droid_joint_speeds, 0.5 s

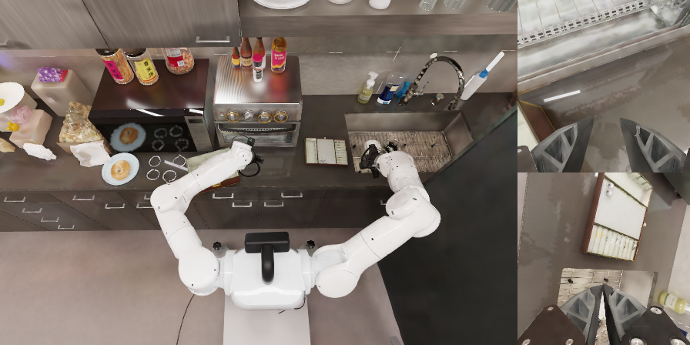R joints 57 -46 -103 -83 38 -24 13, 521 -463 135, 58 12 -81, 79 17 59, 0. L joints 8 -56 -5 -90 -125 47 54, 559 55 106, 49 -17 -86, -38 -92 -3, 27. Camera -128 20 1253, 47 0 -88, -1 -100 -1

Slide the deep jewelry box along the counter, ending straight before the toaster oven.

[0.00, 0.00, 0.00, 0.00, 0.00, 0.00, 0.00, 1.00, 0.10, 0.03, 0.05, -0.10, -0.18, -1.14, 0.76, 0.63]
